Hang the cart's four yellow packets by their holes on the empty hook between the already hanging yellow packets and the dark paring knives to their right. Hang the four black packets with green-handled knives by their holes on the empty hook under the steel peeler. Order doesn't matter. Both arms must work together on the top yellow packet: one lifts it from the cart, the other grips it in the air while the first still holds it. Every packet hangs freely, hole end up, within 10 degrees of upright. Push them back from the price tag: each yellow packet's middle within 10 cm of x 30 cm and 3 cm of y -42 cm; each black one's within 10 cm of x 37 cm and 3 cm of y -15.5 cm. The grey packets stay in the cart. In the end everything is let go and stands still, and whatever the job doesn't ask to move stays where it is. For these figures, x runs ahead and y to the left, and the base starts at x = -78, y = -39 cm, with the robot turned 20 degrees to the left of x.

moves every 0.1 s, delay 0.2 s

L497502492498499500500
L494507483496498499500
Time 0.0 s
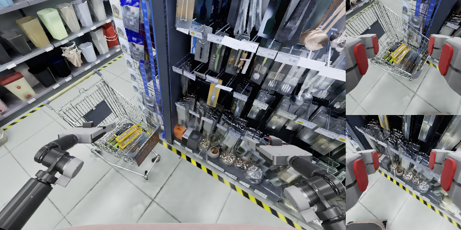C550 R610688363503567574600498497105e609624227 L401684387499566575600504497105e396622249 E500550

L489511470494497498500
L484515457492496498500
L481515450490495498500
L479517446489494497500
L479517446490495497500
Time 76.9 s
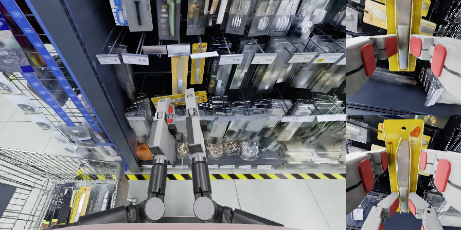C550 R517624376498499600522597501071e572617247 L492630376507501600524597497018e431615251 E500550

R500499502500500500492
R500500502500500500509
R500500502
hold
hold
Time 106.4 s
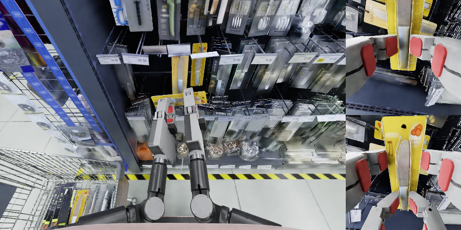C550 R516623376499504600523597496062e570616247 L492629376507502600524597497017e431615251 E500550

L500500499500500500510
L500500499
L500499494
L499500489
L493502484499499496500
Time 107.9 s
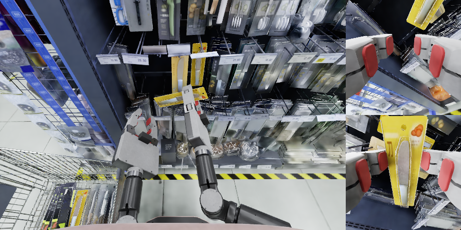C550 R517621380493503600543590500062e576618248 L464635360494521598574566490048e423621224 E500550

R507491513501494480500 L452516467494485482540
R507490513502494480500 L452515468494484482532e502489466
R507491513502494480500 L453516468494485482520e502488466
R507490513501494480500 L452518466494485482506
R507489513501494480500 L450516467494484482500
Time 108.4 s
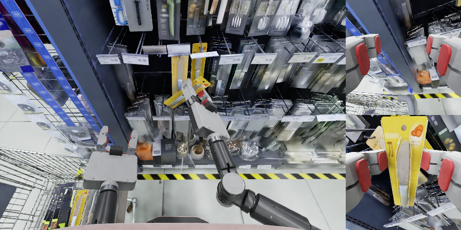C550 R520616388482506598577563511062e585620251 L435644342478538590594531510106e421618206 E500550

R507488511500497481500 L451523464493483484500
R507489508499499483500 L451529461493482485500
R505490506497501484500 L453535461492482489500
R505488505497502484500e480491512 L456540461491483492500
R504487504497502484500 L458544462490483495500
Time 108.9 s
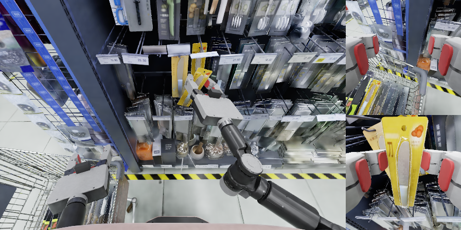C550 R525612393480514597593534514062e587619256 L412655325467555576593507536106e420613195 E500550

R505487504496503484500 L460546462490483497500
R504489508497503487500 L460548466488488496500e490507507
R502490512498502490500 L458550469486492495500e478512510
R501495513499501494500 L460546479485501492500
R500497513 L460544485483508489500
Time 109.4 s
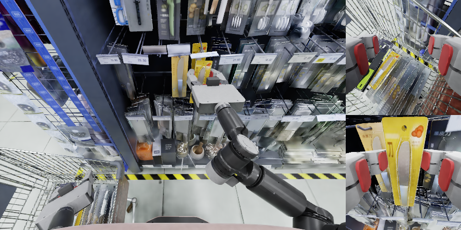C550 R527606396490524597599506509062e578613264 L390682304455573551580508559106e418612195 E500550

R500499509e507494512 L464535494485511488500
R501499506e508496511 L468525503487515489500
R500498504 L470521506488515489500
L471520506489514490500
L477513505493510494500
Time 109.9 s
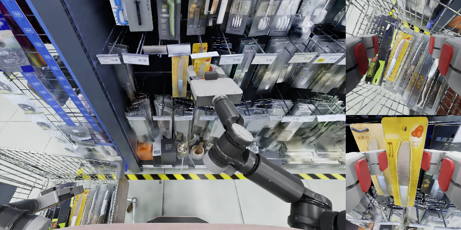C550 R527605402492525596600503508062e577609270 L371704299484594531593504536106e392618207 E500550

L484507503496506497500
L494503501498503498500
L496500500
L499500500
hold
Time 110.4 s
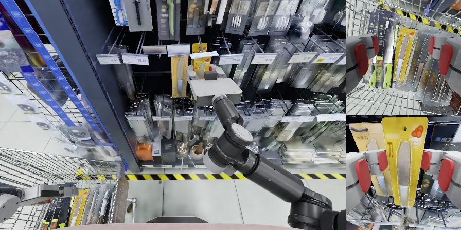C550 R527605402491525596600503508062e577609270 L364709300493597524597500525106e374615215 E500550

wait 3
R500499501
R500499502
R501500505
R501500507
R500500507
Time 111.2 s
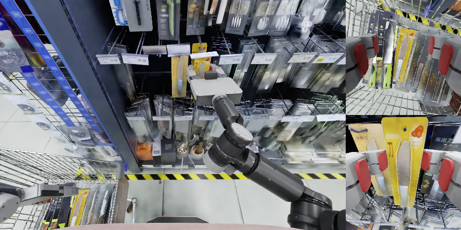C550 R527605402492525597600503508062e578608270 L364709300493597524597500525106e374615215 E500550

R500500507
R500500505e505496507
R500500503e506497506
hold
hold
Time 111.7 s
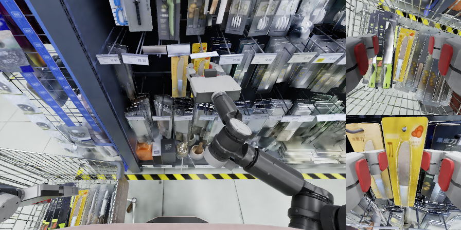C550 R527605406492525596600504508062e578607273 L364709300493597524597500525106e374615215 E500550

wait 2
R500501501
R500502503500499500500
R500504507500498499500
R500505509
R501503510501499499500
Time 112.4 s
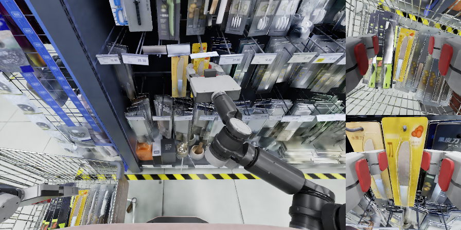C550 R527606407490525596599503510062e580606274 L364709300493597524597500525106e374615215 E500550

R501502511
R500502506501499500535
R500500501501500500535
R501501500500500500510
hold
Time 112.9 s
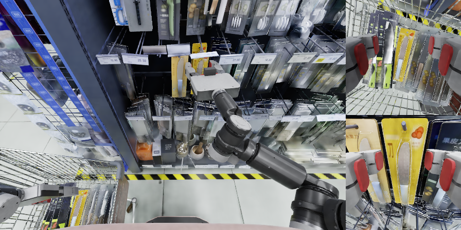C550 R527607411489523597599502511089e582605276 L364709300493597524597500525106e374615215 E500550

hold
hold
hold
hold
hold
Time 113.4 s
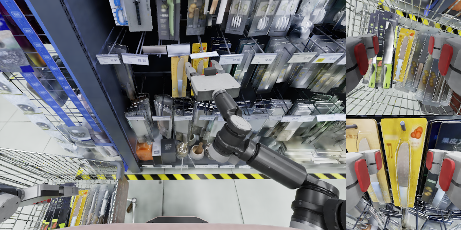C550 R527607411489523597599502511095e582606275 L364709300493597524597500525106e374615215 E500550

R500496492503501500500
R500492484506502500500
R500492479507502500500
R501491477508502499500
R500496487506502499460
R499501497504501500460e496505491
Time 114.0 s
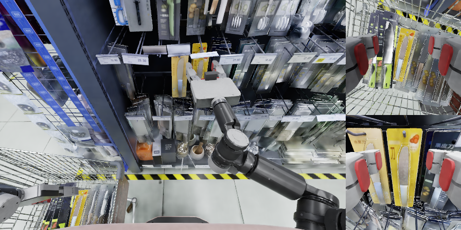C550 R528603404492514599600501508095e582610271 L364709300493597524597500525106e374615215 E500550

R499501502503500500481e495503493
R500502505501501500486
R501501510501501500513
R500501514
R500501517502500500500
